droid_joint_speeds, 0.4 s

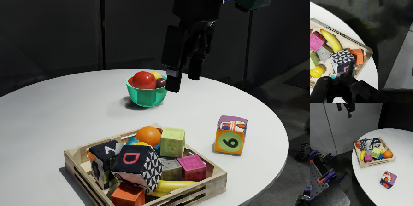R joints 1 -23 -2 -150 8 132 -7, 422 12 330, 8 12 -99, -2 99 12, 88. Camera 174 580 579, 43 -80 -41, -88 -47 0

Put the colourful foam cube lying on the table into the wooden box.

[-0.10, 0.11, -0.15, 0.02, -0.08, 0.06, -0.25, 0.00]
